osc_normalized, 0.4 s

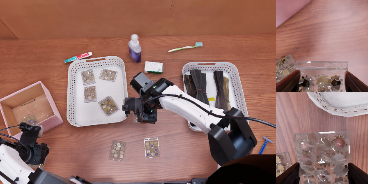R 278 27 90, -1 22 -98, 100 -7 -3, 52. L 145 421 103, 25 -7 -97, -13 -99 4, 52. Camera 6 58 896, 42 -1 -91, -3 -100 0

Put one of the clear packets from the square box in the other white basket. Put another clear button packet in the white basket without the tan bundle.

[-0.003, -0.006, 0.001, -0.005, 0.000, -0.001, 0.75, 0.002, -0.001, -0.003, 0.001, 0.007, -0.001, 0.77]
